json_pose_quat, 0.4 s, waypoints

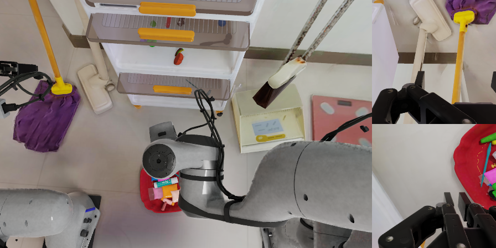R 218 28 152, 28 -3 -96, -85 45 -27, 16. L 350 440 404, 50 1 -86, -1 100 1, 89. Camera 30 -22 969, 33 2 -94, 7 -100 0
{"right": {"position": [0.218, 0.028, 0.152], "rotation": [0.116, -0.515, 0.845, -0.087], "gripper": 0.016}, "left": {"position": [0.350, 0.440, 0.404], "rotation": [0.260, -0.001, 0.966, 0.007], "gripper": 0.089}}

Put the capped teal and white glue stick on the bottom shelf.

{"right": {"position": [0.163, 0.032, 0.148], "rotation": [0.011, -0.606, 0.795, 0.027], "gripper": 0.033}}
